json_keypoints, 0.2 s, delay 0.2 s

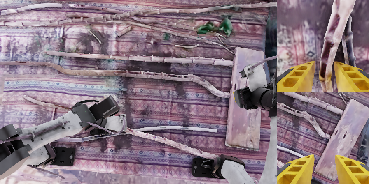R 260 -353 224, 35 13 -93, 36 -93 1, 35. L 140 114 22, 0 -21 -98, -100 0 0, 32. Camera 52 -17 1045, 22 2 -98, 8 -100 0
{"right": {"points": [217.8, -368.6, 335.3, 250.0, -327.2, 223.9, 270.0, -378.2, 224.2]}, "left": {"points": [139.9, 139.5, 139.2, 113.6, 114.5, 21.8, 166.0, 114.3, 21.8]}}

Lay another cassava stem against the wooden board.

{"right": {"points": [217.8, -368.5, 335.3, 250.0, -327.0, 224.0, 270.0, -378.3, 224.3]}, "left": {"points": [140.5, 138.4, 149.1, 131.2, 111.5, 32.1, 151.1, 111.3, 32.3]}}
